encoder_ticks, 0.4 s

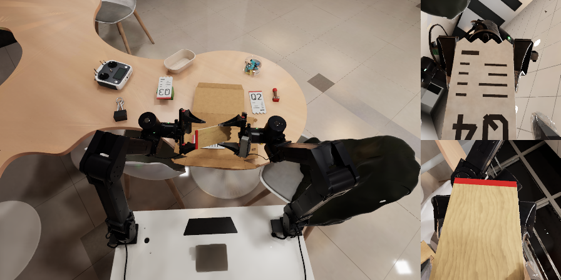R joints 16 90 35 61 -70 -55, 285 -53 213, 5 100 2, 54 -5 84, 70. L joints -21 106 48 76 82 -137, 292 18 211, -19 -98 4, 53 -7 84, 88. Camera -145 12 875, 53 -3 -85, -5 -100 1
2234,3076,2449,2737,1250,1426,70,1811,3251,2591,2910,2981,485,88

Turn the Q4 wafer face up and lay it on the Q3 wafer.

2236,3077,2450,2737,1250,1428,64,1811,3256,2584,2934,2963,466,88
